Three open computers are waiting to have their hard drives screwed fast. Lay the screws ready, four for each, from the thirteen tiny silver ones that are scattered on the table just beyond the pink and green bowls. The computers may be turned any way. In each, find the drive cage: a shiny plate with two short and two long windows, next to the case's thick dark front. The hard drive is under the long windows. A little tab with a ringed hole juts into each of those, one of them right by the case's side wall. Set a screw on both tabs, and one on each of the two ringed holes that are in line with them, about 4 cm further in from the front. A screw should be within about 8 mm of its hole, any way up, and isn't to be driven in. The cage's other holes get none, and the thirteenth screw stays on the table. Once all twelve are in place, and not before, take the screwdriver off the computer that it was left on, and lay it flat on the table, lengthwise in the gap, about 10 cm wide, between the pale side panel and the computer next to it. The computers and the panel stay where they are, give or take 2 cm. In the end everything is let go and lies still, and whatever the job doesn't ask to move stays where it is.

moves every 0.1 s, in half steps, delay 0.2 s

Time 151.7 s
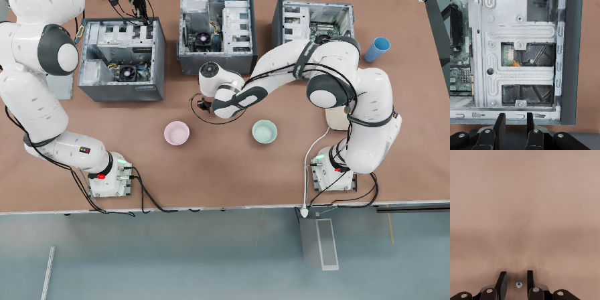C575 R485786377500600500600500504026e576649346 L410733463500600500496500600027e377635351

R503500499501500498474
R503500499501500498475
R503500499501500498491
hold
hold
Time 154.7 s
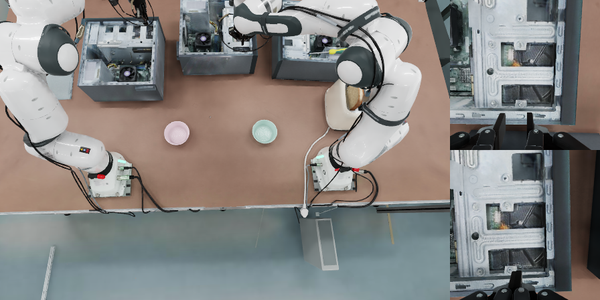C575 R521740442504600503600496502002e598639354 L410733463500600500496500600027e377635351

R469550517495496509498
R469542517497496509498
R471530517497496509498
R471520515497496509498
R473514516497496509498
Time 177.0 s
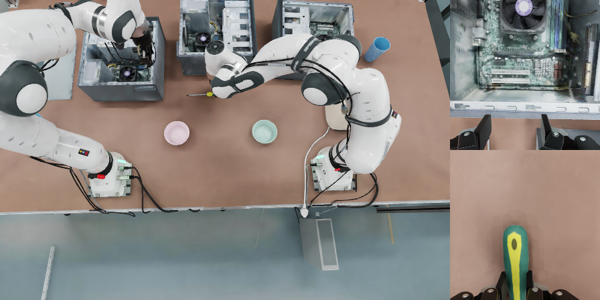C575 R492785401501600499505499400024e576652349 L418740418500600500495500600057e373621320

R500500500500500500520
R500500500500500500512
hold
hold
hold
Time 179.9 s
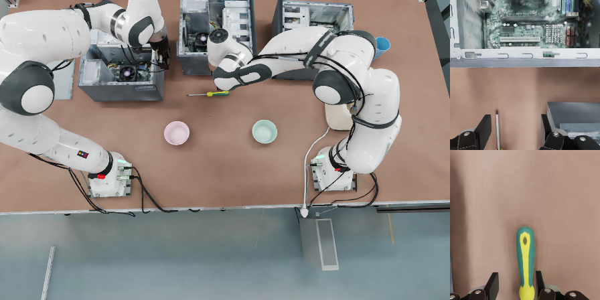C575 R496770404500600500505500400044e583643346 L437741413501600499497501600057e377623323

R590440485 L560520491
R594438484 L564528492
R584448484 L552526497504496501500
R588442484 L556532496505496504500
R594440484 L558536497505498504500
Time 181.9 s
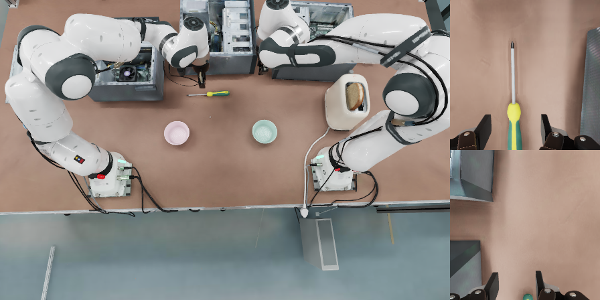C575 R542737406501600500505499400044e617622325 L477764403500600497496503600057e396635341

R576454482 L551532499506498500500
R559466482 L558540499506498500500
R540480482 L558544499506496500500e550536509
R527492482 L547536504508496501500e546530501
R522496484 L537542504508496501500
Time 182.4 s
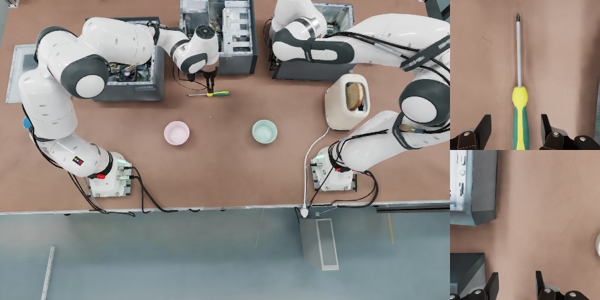C575 R551730406500600499505499400044e623620320 L486771400500600497496503600057e402640344

R522496486 L529540502504496499500
R520494486 L522538503
R519494488 L516536508505496498500
R516492491 L512524508505496498500e521512495
R510494495 L511512506505496498500e517506489
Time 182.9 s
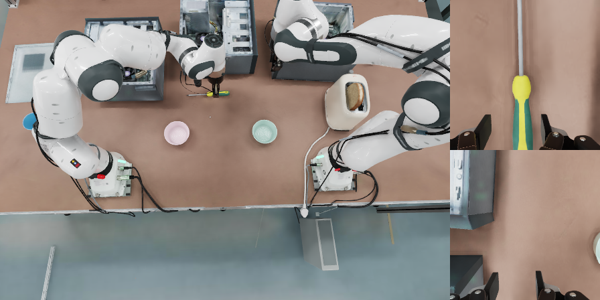C575 R552730405500600499505499400044e625620319 L490779400499600498497502600057e408645346

R505496498 L509500503
L513494500
R499502504 L510492501
R499504504 L508500503
R500502506 L504508501
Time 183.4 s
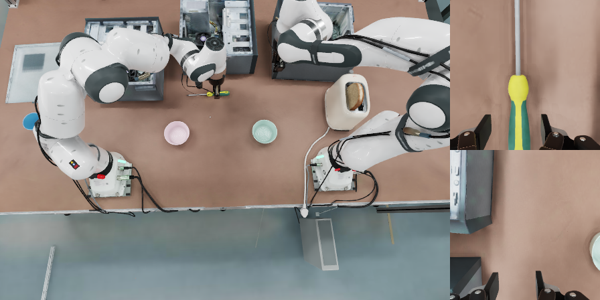C575 R554729404500600499505499400044e626620317 L491782400499600499496501600057e411647345

R500502506 L501514498
R500502506 L501518498
R500502506 L501522496
R498502506 L501524496e518508491
R499502504 L501518496e517506487
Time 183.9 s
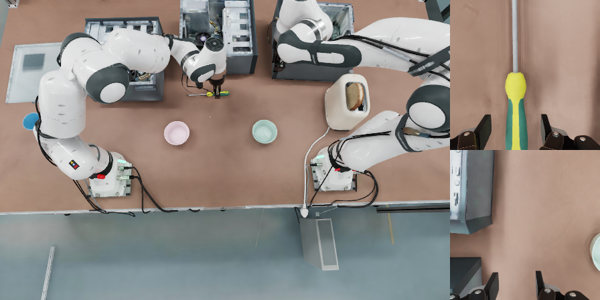C575 R554729404500600499505499400044e626620317 L491783401500600499495500600057e412648345

R497502503 L501510496
R497502503 L503504497
R497502503
R497502503
R497502503
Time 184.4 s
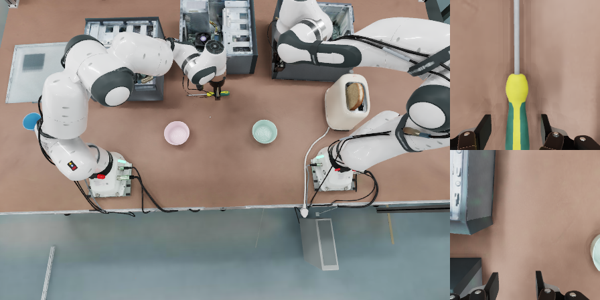C575 R554729404500600499506499400044e626620317 L492785400500600500494500600057e414648344

R497502503
R497500503
R496500505
R497498503
hold
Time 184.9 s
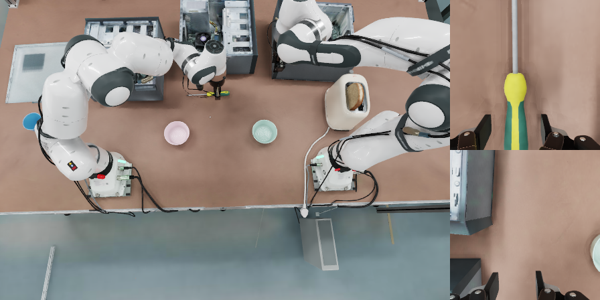C575 R554730404501600499506499400044e626620317 L492785401500600500495500600057e414648344

hold
hold
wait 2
L498500499500500500460
L498500499500500500460
L498498499500500500460
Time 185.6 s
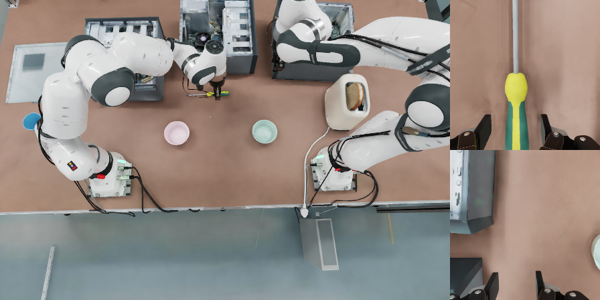C575 R554730404501600499505499400044e626620318 L492785400500600500495500600056e414648344

L498498499500500500460
L498498499500500500475
L498498499500500500477
L498498499500500500477
L498498499500500500477
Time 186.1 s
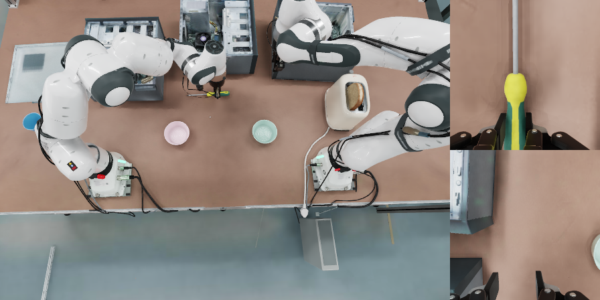C575 R554730404501600499505499400044e626620318 L492785401500600500495500600024e412647344

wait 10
L496470499
L494442500
L470402502500508500490
L444370504500514500490
L420354506498518499490
L403348505498518499490
L398352501498520499490
L400356495499522497490
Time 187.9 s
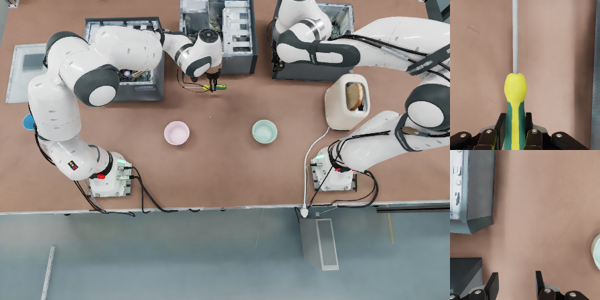C575 R554730404501600499505499400044e626620318 L484766403501600501503499600024e404638338

L403366494499522497490
L403374494501524498490
L403408498501524498490
L405438499501524498490
L404466501501522498490
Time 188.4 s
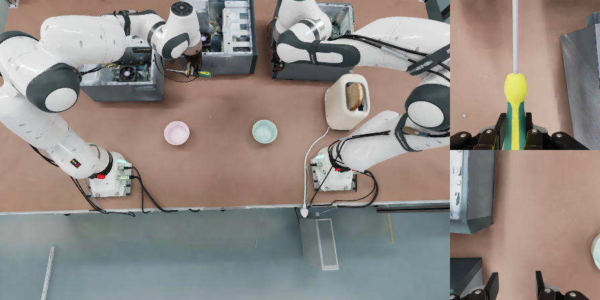C575 R554730404501600499505499400044e626620318 L466743405503600500518499598024e388626328

L403482505501522498490
L404488507501522498490
L407486512501522496490
L409482513504522495490
L411480514504524495490
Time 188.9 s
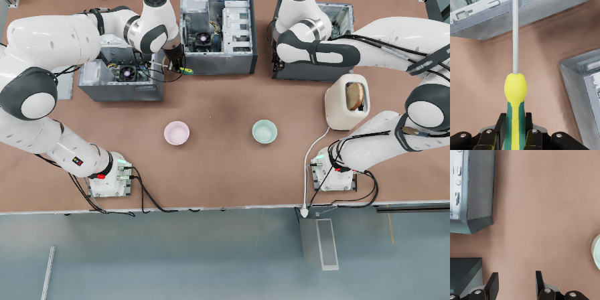C575 R554730404501600499505499400044e626620318 L447740406504600499533500594024e378622321

L409480513506524496490
L409480513506524496490
L411480514506522496490
L411480514506522496490
L410480515506522496490
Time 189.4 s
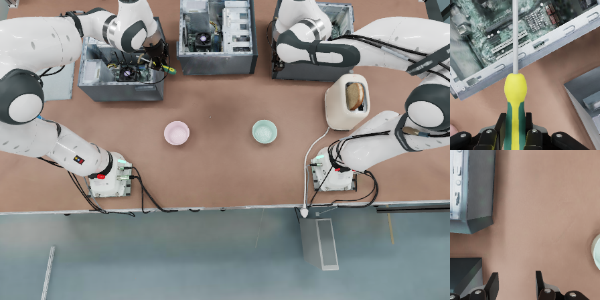C575 R554730404501600499505499400044e626620318 L429740408506600499548499588024e372621316

L410478515506522496490
L412478516506524496490
L412478516506524496490
L410480515506524496490
L410480515506522496490
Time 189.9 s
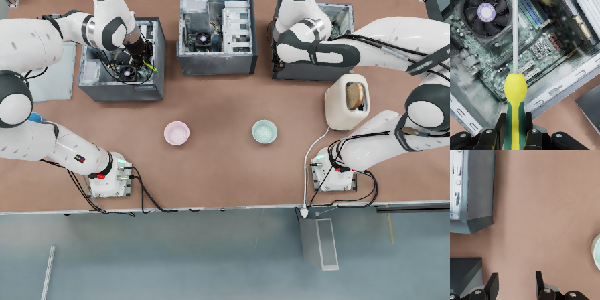C575 R554730404501600499505499400044e626620318 L411739410508600499561496579024e366620311

L407480517506522496490
L407480517506522496490
L407478517505524498490
L407478517505524498490
L406478516504524499490
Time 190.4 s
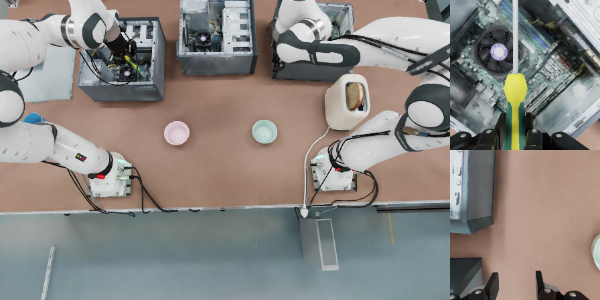C575 R554730404501600499505499400044e626620318 L394739412511599499572492569024e362620309

L404478515504524499490
L402478515506524500490
L401478517506524500490
L401478517506524502490
L399478518504524501490
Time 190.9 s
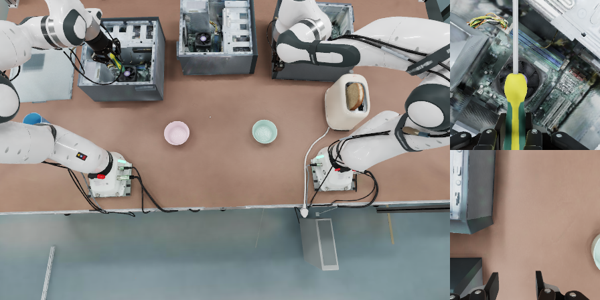C575 R554730404501600499505499400044e626620318 L377740414514599500581488557024e359620308

L398476520504524501490
L395476523503524503490
L393478527505524504490
L393482529505524504490
L392486530502524505490
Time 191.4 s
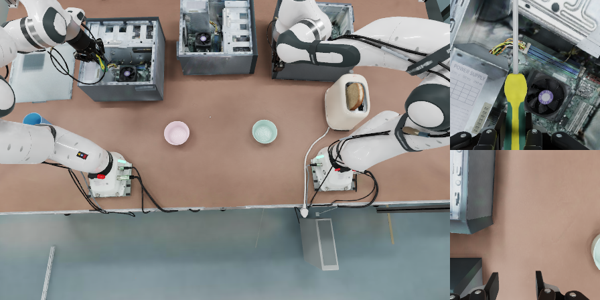C575 R554730404501600499505499400044e626620318 L361739415517598501588484545024e356620308

L390490532501522504490
L388494535500522506490
L390496538501522504490
L389500540501522504490
L390504538499524504490
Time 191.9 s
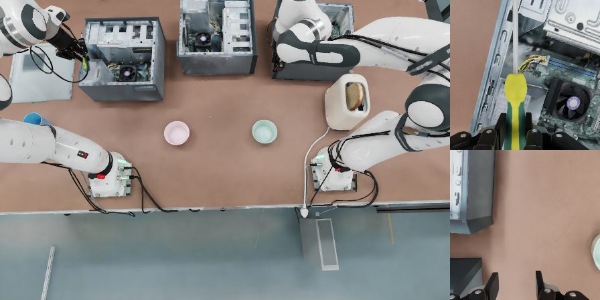C575 R554730404501600499505499400044e626620318 L342739416520598503594480528024e355621310

L388510537498522506490
L388514537498522506490
L400534537498520506490
L412552533497516508490
L430572531495512507490
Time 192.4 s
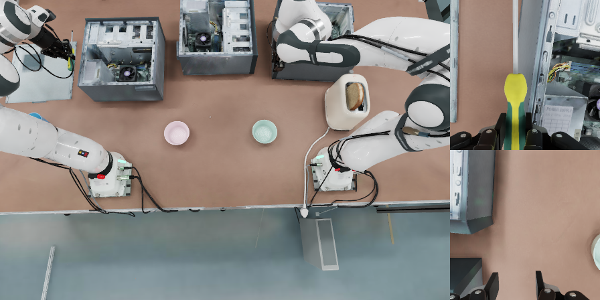C575 R554730404501600499505499400044e626620318 L327741419522598503596478515024e356622319

L441584530497510508490
L447590530497508508490
L449592531497508509490
L458594530497506508490e502544598
L464596530497506508490e497546594
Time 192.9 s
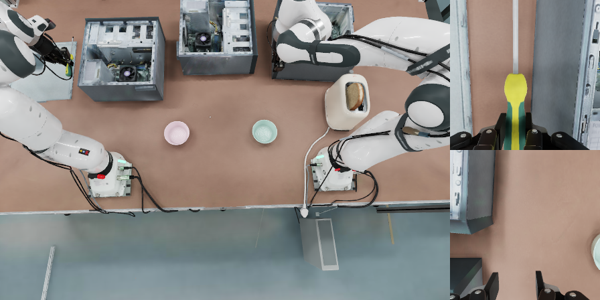C575 R554730404501600499505499400044e626620318 L318755419522597503597477508024e358625333

L473594529498504506490
L476586528
L479568529
L481558530
L483548530
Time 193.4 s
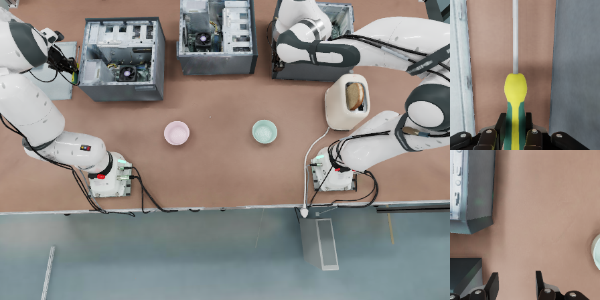C575 R554730404501600499505499400044e626620318 L316773419521598501598479506024e359631346

L484542528
L485538526
L485534526
L485530526
L486524527
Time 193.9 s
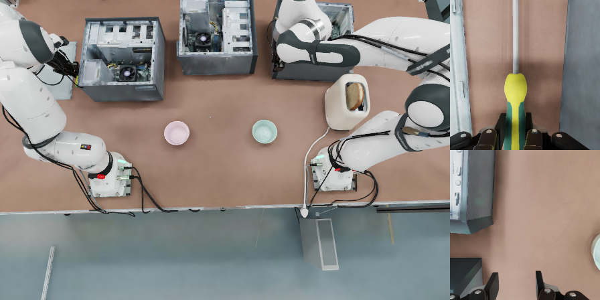C575 R554730404501600499505499400044e626620318 L315780420520598501598480506024e359635351

L486518527
L486512527
L486510527
L486508527
L488514523
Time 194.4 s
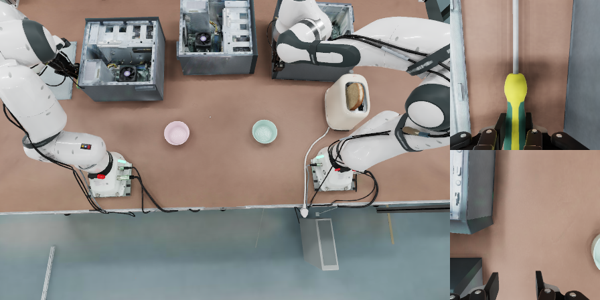C575 R554730404501600499505499400044e626620317 L315782420520598501598480506024e359636353

L493518514
L495518507
L499516502
L499510502
hold
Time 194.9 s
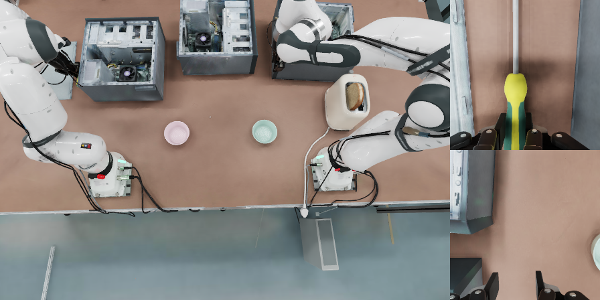C575 R554730404501600499505499400044e626620317 L314784423519598501598481506024e358638356

hold
hold
hold
hold
L500498500500500500516
L501498498500500500516
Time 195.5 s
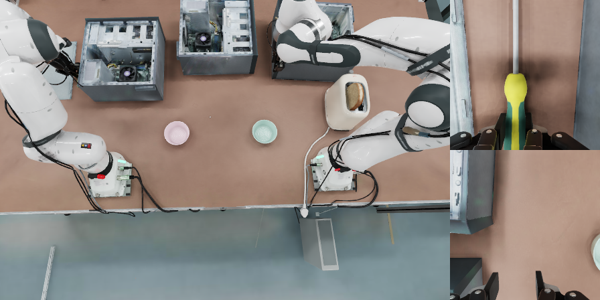C575 R554730404501600499505499400044e626620317 L313785423519598501598481506024e358639357

L501498498500500500516
L501498498500500500510
hold
hold
L501478498
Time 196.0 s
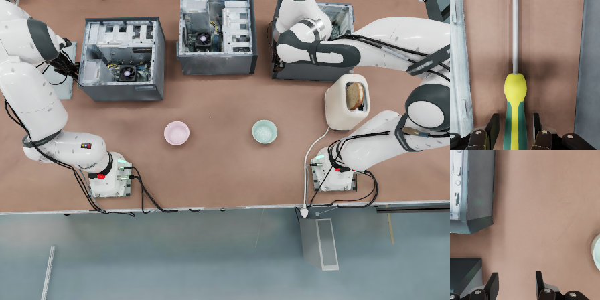C575 R554730404501600499505499400044e626620317 L313785423519598501598481506040e358639356

L501460498
L497424497
L496392492
L496366488
L501354485
L501354484
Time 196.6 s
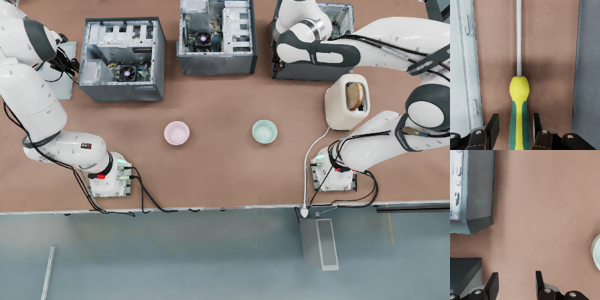C575 R554730404501600499505499400044e626620317 L311778425518598502598482504040e358636353

L502358482
L507400481
L508440482
L511476481494498500500
L511494481493498502500
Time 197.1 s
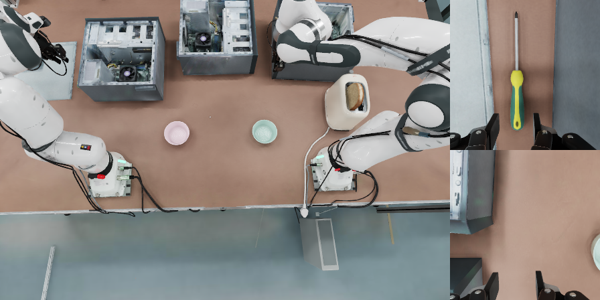C575 R554730404501600499505499400044e626620317 L309754425520598504598480504040e357628340

L509498480493498502500
L508498482492498504500
L508498484493498502500
L506496489
L503494492
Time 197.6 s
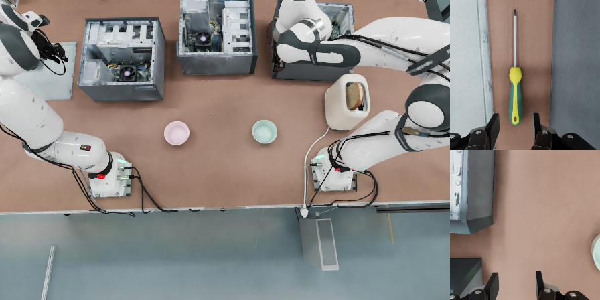C575 R554730404501600499505499400044e626620317 L310753424519598502598481505040e357627338

L501494496
L501494496
L503494499
L503496499
hold
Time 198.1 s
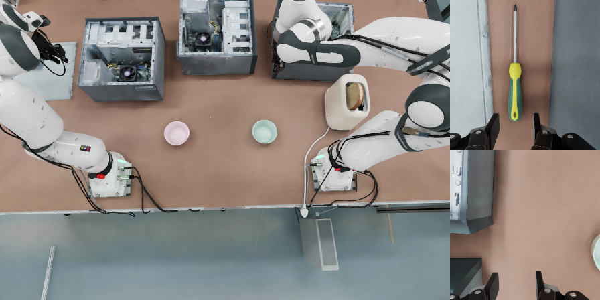C575 R554730404501600499505499400044e626620317 L310753423519598500598481506040e358627338

hold
hold
hold
hold
hold
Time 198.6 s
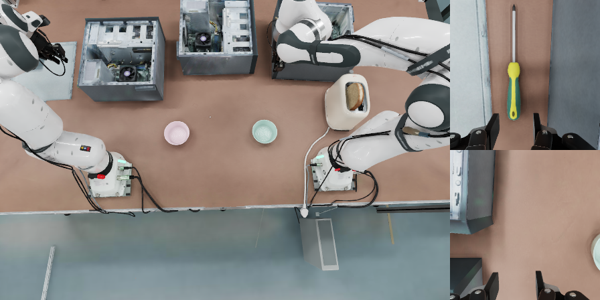C575 R554730404501600499505499400044e626620317 L311752423519598500598481506040e357627337

hold
hold
hold
hold
hold
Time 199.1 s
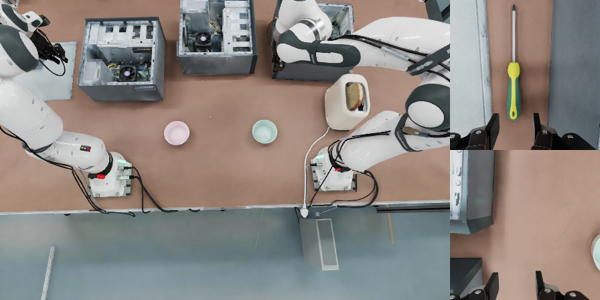C575 R554730404501600499505499400044e626620317 L311752423519598500598481506040e357627337

hold
hold
hold
hold
hold
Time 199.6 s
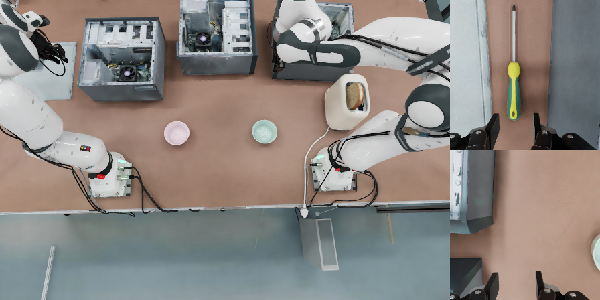C575 R554730404501600499505499400044e626620317 L311752423519598500598481506040e357627337

done
